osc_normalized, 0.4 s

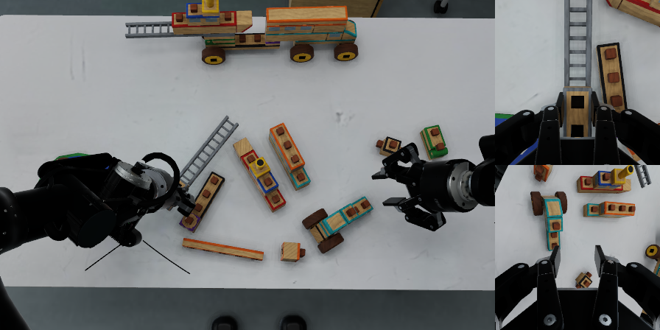R 342 -211 191, 17 42 -89, 85 39 35, 46. L 377 159 57, 25 -17 -95, -61 -79 -1, 32. Camera 166 21 1005, 26 0 -97, -1 -100 0

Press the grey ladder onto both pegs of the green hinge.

[0.000, 0.000, 0.000, 0.000, 0.000, 0.000, -0.05, -0.101, -0.134, 0.234, -0.197, -0.325, -0.186, 1.00]
